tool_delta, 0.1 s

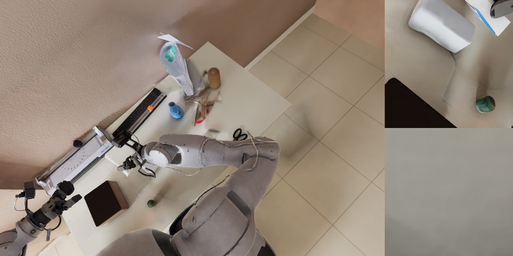R -393 745 129, -85 52 -3, 32 56 77, 111. L -541 665 12, 56 36 75, 78 -53 -32, 120. Camera 903, -14 94 32, 99 15 0

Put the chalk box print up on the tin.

R514488503520509517460 L516491512494517477501
